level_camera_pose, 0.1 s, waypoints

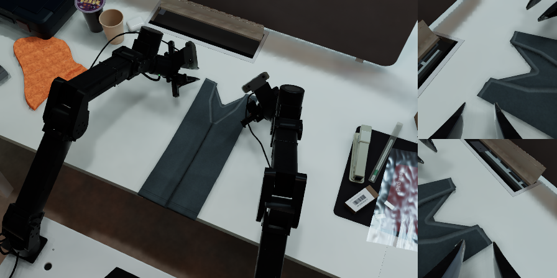R 140 1195 831, -36 50 78, 83 -21 52, 31. L -34 1195 913, 80 56 21, 11 21 -97, 32. Camera 1253, 0 87 50, 100 -1 0
R535799458464550578583479552031 L492799478580556521511521403032

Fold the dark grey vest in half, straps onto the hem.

R535799458465550579583479551031 L492799478580556520510521403032
